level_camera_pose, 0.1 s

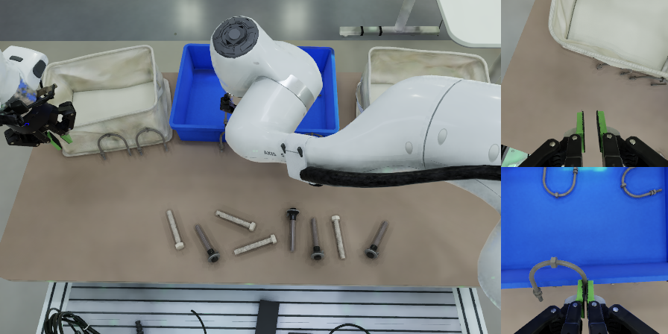R -9 721 544, 6 94 34, 100 -4 -7, 5. L -403 665 448, 0 98 20, 88 -9 46, 17. Camera 853, -2 87 49, 100 2 0
R498680386506594534600496493005 L399666362500598520588491546017

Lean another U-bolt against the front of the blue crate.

R492683382507588547600496492000
